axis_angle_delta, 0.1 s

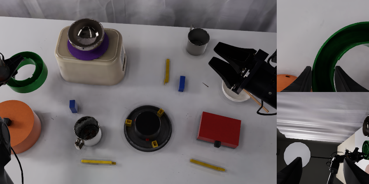R 353 -142 459, 57 82 1, 8 -4 -100, 55. L 442 481 121, 23 19 -95, 73 -68 5, 29. Camera 5 6 981, 43 3 -90, 7 -100 0

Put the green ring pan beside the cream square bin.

right position: 0.0 0.0 0.0; gripper: 5.6
left position: 2.3 1.4 -2.1; rotation: 1.00 -0.02 -0.04 2.9; gripper: 0.0
